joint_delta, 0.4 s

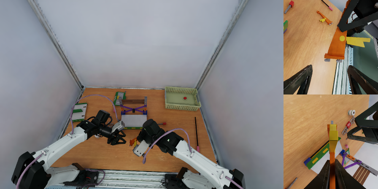R joints 50 67 58 -41 -9 -104, 188 -40 203, 27 59 -76, 30 70 65, 7. L joints -29 76 52 -38 54 19, 185 49 184, -14 -84 -53, -83 -19 52, 57. Camera -51 -64 895, 63 2 -77, 3 -100 0

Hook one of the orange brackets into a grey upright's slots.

R500499503501498501493 L503498512477523517501
